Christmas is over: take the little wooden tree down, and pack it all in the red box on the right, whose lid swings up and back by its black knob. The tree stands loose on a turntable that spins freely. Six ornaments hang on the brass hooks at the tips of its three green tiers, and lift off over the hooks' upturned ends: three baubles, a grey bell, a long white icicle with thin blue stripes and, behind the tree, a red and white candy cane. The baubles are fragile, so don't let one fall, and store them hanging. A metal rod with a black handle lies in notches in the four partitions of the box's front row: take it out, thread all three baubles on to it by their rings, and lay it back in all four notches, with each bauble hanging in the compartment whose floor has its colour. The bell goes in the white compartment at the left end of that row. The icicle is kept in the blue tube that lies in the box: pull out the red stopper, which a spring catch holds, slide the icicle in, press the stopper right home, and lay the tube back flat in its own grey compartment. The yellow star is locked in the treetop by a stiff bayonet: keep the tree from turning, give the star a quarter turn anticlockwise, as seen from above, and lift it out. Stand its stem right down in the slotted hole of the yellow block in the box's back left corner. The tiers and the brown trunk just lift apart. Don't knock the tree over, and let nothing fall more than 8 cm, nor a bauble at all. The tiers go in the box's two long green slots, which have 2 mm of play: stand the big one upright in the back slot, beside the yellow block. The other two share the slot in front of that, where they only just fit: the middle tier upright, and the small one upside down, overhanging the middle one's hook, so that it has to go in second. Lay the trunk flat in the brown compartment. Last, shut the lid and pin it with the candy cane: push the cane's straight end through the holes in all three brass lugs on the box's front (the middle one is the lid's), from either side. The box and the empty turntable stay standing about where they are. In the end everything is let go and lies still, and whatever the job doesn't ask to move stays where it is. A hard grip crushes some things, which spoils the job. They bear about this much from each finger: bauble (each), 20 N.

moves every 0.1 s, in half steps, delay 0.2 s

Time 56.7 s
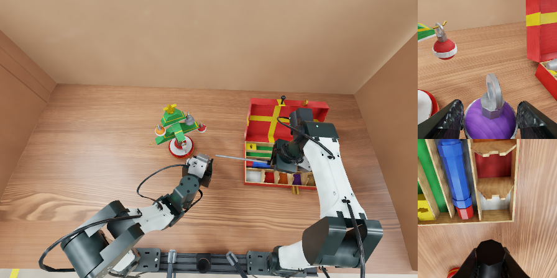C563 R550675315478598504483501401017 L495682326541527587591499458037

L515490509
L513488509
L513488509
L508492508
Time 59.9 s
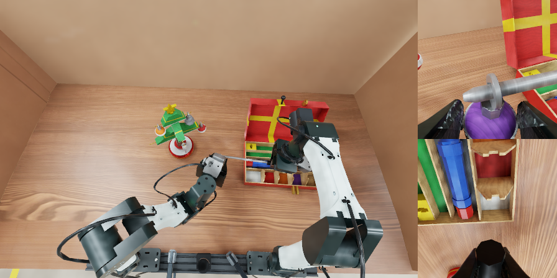C563 R550675315478598504483501401017 L506680326542526587590501456037

L546498492
L542498494
L542498494
L542498494
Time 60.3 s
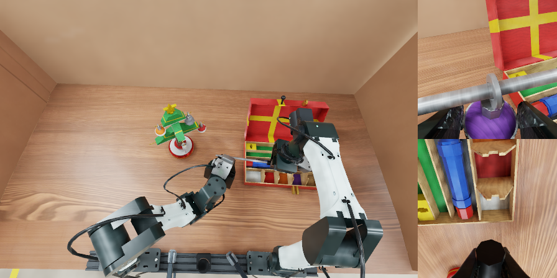C563 R550675315478598504483501401017 L515680324543526586589501455037

L544498494
L544500494498496496500
L542500494
L542498494
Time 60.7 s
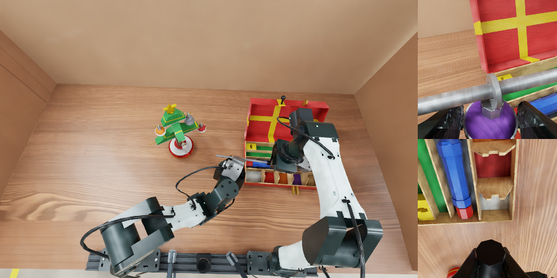C563 R550675315478598504484500401017 L524680323543527586589501455037

L542498494
L540498494
L534500494
L528500494
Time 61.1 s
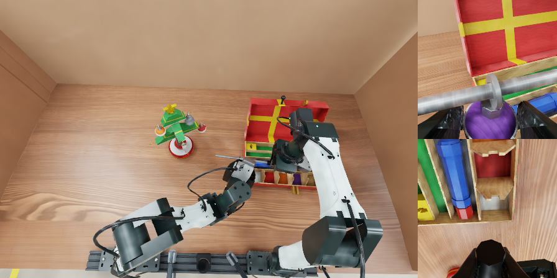C563 R550675315478598504484500401017 L532680321543527586590500456037

L516500497
L514500499
L514500499
L518500497
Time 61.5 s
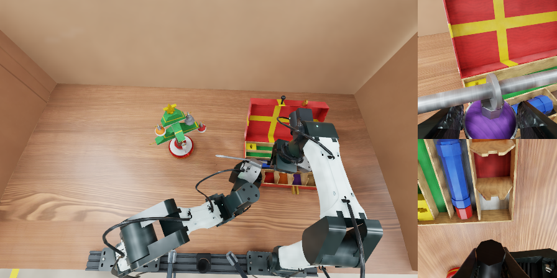C563 R550675315478598504484500401017 L535680321542527587590500456037

L516500497
L516500497
L514500497
L510502497
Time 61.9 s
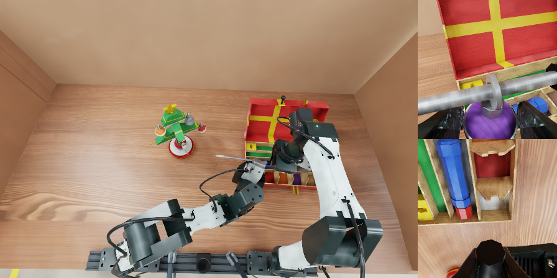C563 R550675315478598504484500401017 L538680320542527587590500456037

L504502498
L502502500
hold
hold
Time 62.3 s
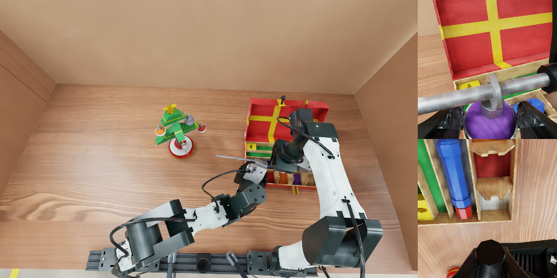C563 R550675315478598504484500401017 L539680320542527587590500457037

L502500500500500498514
L500500500500500498512
L484494469500500500505
L469484440
L467484440
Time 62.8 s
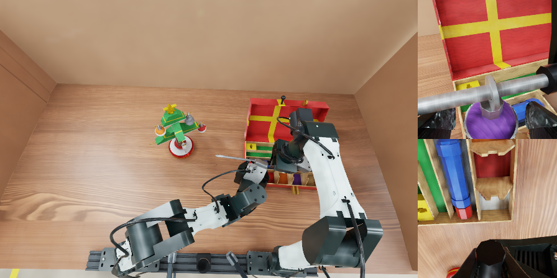C563 R550675315478598504484500401017 L539680320542526587590500457050

L470470462
L425454492502490494500
L376448507502484498500
L346438510504480496500
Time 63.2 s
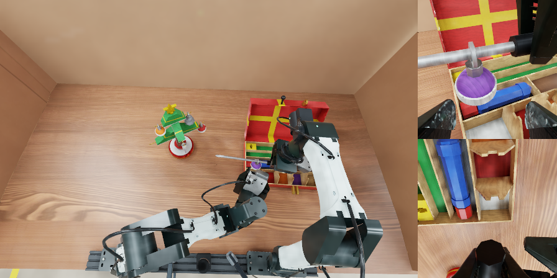C563 R550675315478598504484500401017 L537680311543528586589501455049

L341430517506478494500
L342440513506480496500
L342448509504482500500
L344450506504482500500
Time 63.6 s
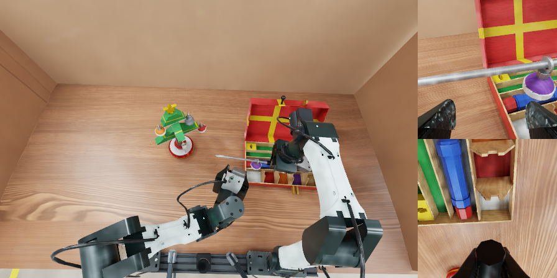C563 R550675315478598504484500401017 L513670312535525590593499464049

L346450504504484500500
L350452502504486502500
L354458502504488502500
L358464506504488502505
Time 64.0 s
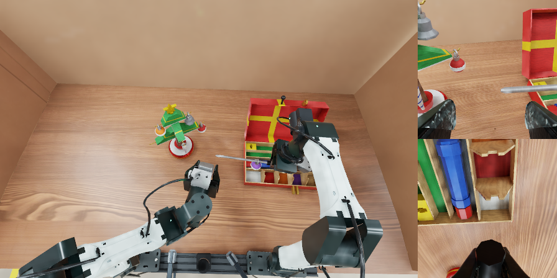C563 R550675315478598504484500401017 L488660314524523594597499476049

L360472508504488502505
L379498529504476504500
L398520548506464504500
L435548560504460506500
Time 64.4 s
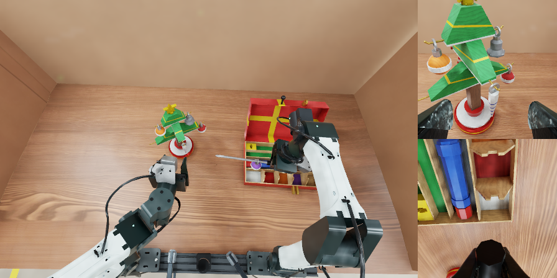C563 R550675315478598504484500401017 L463651317510518598599496491054

L455566563500460508500
L465564558497468510500
L463546552496476508500
L468520546500486504500
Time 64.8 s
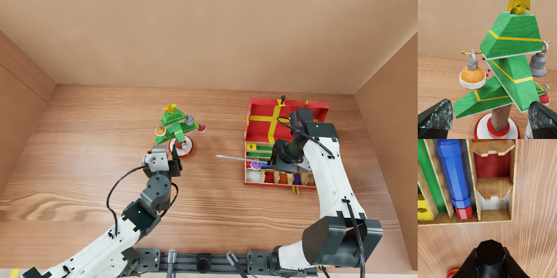C563 R550675315478598504484500401017 L458658329491516598600497509054

L478502543504494502500
L487492527
L495494512
L498490506
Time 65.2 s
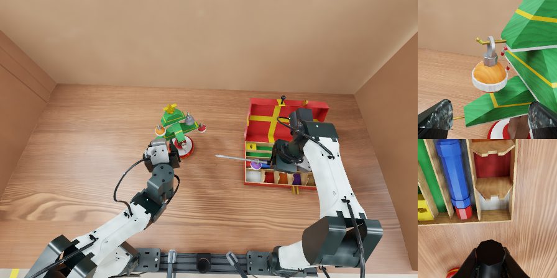C563 R550675315478598504484500401017 L453662335483516597598499517054

L498490504
L496490504
L496490504
L498492502
